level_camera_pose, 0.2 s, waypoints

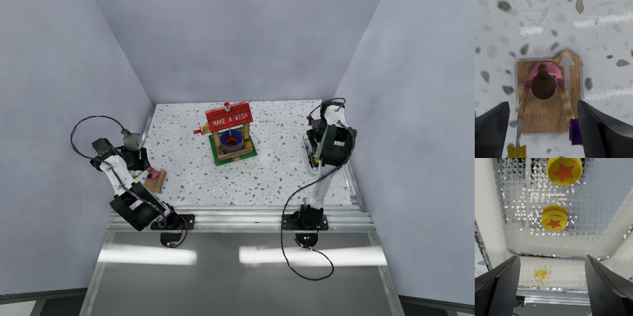R 378 865 548, 1 100 -10, 98 0 17, 53. L -483 778 446, 8 77 63, 99 1 -14, 54. Camera 932, -4 86 51, 100 5 0
R595716387501600490598500517053 L379694361508577563599501486054

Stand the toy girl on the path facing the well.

R595716387501600490598500517052 L377698362503579562599504489055
